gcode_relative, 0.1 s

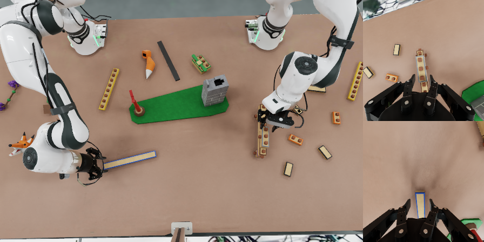R 707 -344 44, -8 32 -94, -98 -22 0, 58. L 573 400 131, 27 -5 -96, -32 -95 -4, 47. Camera 867 30 1046, -34 -1 -94, 2 100 -2

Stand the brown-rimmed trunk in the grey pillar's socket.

T1 G91 G1 X0.0 Y0.0 Z0.0 A0.0 B0.0 C0.0 S57.3
T2 G91 G1 X-0.6 Y-0.1 Z0.2 A0.9 B-0.2 C-4.0 S46.3
